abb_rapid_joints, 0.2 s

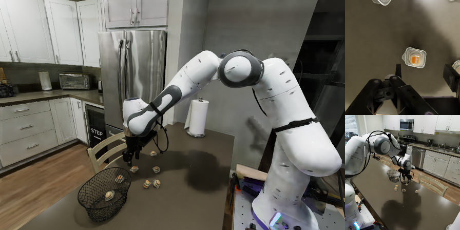R joints 1 35 6 -102 -5 137 5, 653 76 73, -1 0 -100, -10 99 0, 63. Camera 226 562 575, 39 -86 -34, -90 -44 8
MoveAbsJ [0.9,35.3,6.1,-102.1,-4.9,137.4,4.7], vmax, fine, tool0;
g_MoveTo 62.7;

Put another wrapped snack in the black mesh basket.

MoveAbsJ [1.5,39.6,5.1,-101.7,-4.9,141.3,7.5], vmax, fine, tool0;
g_MoveTo 62.0;
